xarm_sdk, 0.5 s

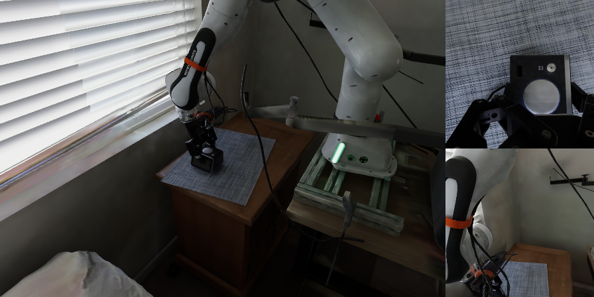R 452 126 44, -41 3 -91, 7 100 0, 76. Camera -48 865 685, 42 -71 -56, -86 -51 0
arm.set_servo_cartesian([451.9, 125.6, 43.8, -179.8, -24.4, 176.1])
arm.set_gripper_position(748)

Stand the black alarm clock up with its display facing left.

arm.set_servo_cartesian([452.0, 125.8, 43.5, -179.8, -24.8, 175.9])
arm.set_gripper_position(850)
